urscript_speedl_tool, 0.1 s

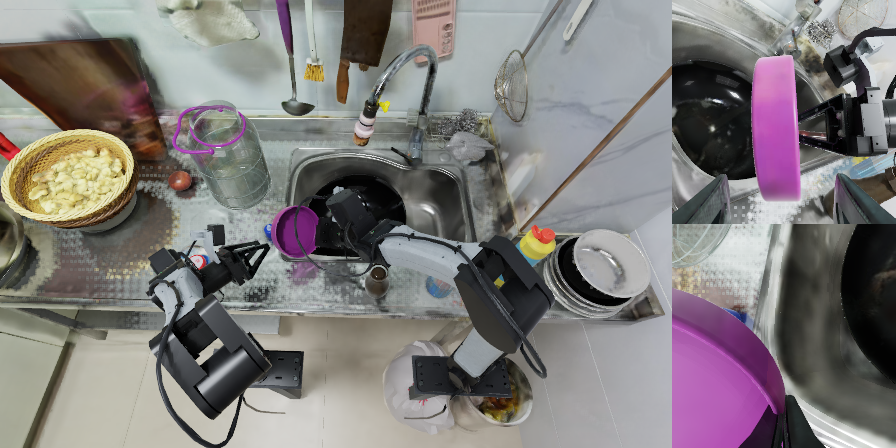R -49 755 407, -55 71 44, 83 53 19, 3. L -182 698 339, 71 17 68, 59 -66 -46, 51. Camera 845, -1 87 49, 100 1 0

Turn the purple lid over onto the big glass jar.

speedl(in_tool([0.006, -0.004, 0.001, 0.00, 0.00, 0.00]), a=5) # right
rq_move(255) # right
speedl(in_tool([0.000, 0.000, 0.000, 0.00, 0.00, 0.00]), a=5) # left
rq_move(125) # left
